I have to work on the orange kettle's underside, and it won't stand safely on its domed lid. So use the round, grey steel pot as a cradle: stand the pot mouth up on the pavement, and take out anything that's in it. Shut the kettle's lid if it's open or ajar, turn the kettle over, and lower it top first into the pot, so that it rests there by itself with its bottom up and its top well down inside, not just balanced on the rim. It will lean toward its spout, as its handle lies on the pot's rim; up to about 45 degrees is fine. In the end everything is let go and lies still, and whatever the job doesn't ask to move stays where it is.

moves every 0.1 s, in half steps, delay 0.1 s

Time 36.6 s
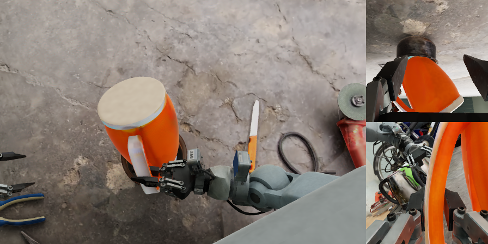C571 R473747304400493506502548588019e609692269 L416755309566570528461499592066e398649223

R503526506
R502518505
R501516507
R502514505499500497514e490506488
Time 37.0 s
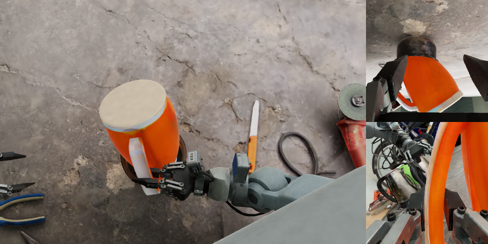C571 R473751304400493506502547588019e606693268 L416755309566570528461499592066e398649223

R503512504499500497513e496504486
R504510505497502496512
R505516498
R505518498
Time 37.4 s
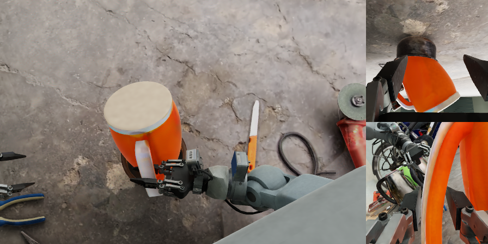C571 R472750305401492507502547588031e605694266 L416755309566570528461499592066e398649223

R505518498
R505514498
R510508498
R517506498
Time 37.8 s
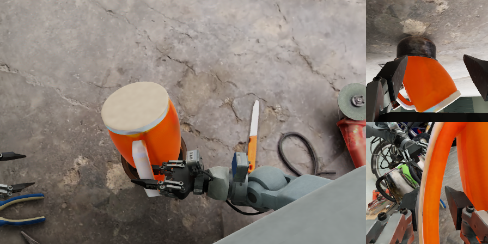C571 R473752305400494507503547588031e605694266 L416755309566570528461499592066e398649223

R532504499500500500511
R542502497500500500511
R552502496500500500514e526490476
R555498495500500500509e527490471
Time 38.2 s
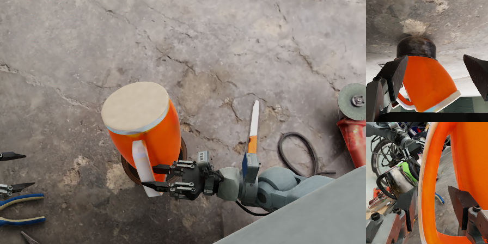C571 R480753304400494506503547588041e609692265 L416755309566570528461499592066e398649223

R560480498500502500517
R565458496500500500513
R567430493499500502525
R567414493499500502518
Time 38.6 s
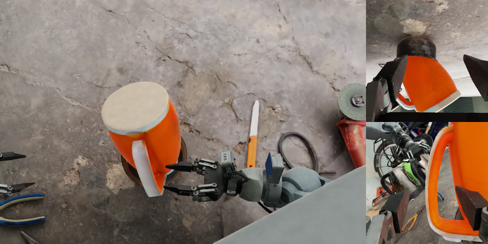C571 R493748304400495507504548588060e619687261 L416755309566570528461499592066e398649223

R538440493502500501512e548464478
R509474496e512490481
R495492497
hold
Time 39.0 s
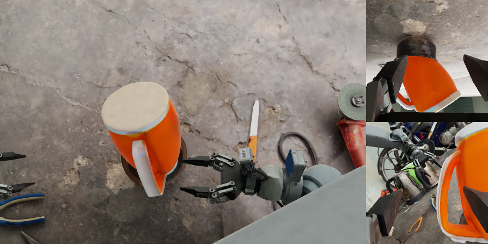C571 R499739303400495507504547588074e628680258 L416755309566570528461499592066e398649223

hold
hold
hold
hold
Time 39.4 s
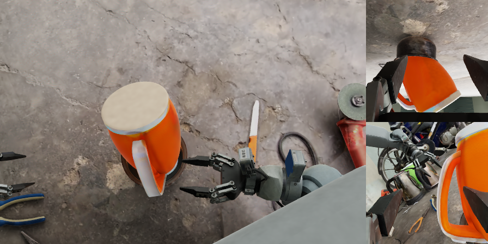C571 R499739303400494507504547588074e628680258 L416755309566570528461499592066e398649223

hold
hold
hold
hold
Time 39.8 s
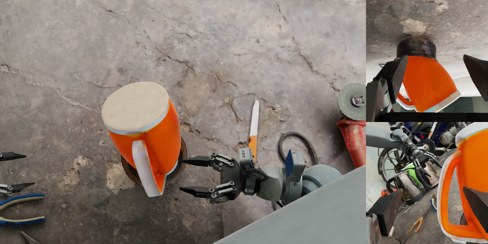C571 R499739303400494507504547588074e628680258 L416755309566570528461499592066e398649223

hold
hold
hold
hold
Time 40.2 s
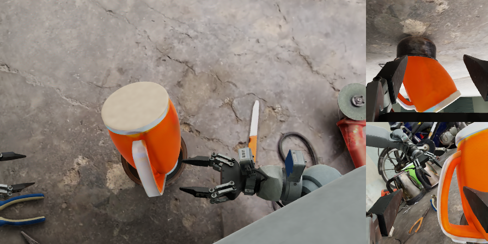C571 R499739303400494507504547588074e628680258 L416755309566570528461499592066e398649223

done
